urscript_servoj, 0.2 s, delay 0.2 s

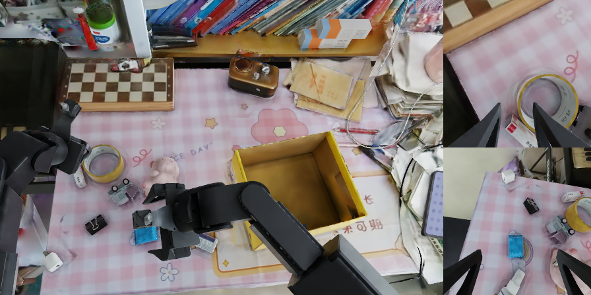R joints -47 9 50 -65 -31 58 41, 460 83 117, 1 70 -71, 99 11 12, 89. L joints 51 -16 -15 35 18 -33 -53, 654 248 72, 44 -25 -86, -49 -87 1, 36. Camera 319 10 772, 42 -10 -90, -7 -99 8
servoj([-0.8157, 0.1530, 0.8659, -1.1295, -0.5438, 1.0154, 0.7232]) # right
rq_move(28) # right
servoj([0.8903, -0.2719, -0.2647, 0.6040, 0.3201, -0.5831, -0.9240]) # left
rq_move(163) # left

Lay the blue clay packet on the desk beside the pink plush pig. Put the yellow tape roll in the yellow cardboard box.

servoj([-0.8504, 0.0504, 0.9379, -0.8714, -0.4397, 1.0626, 0.6108]) # right
servoj([0.8959, -0.2657, -0.2700, 0.6006, 0.3163, -0.5843, -0.9267]) # left
rq_move(162) # left
